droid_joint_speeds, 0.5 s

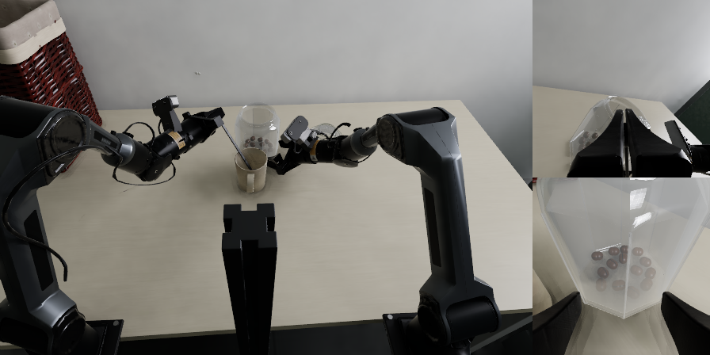R joints 12 137 -77 -65 -41 34, 489 -59 28, 51 72 -48, 82 -57 0, 79. L joints -18 115 -51 23 -57 -47, 463 83 180, 81 -59 -6, -45 -67 58, 3. Camera -154 -5 651, 66 -3 -75, -3 -100 2

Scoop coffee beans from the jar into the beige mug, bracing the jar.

[0.00, 0.00, 0.00, 0.00, 0.00, 0.00, 0.20, -0.24, -0.56, 0.01, -0.51, 0.51, 0.51, 1.00]
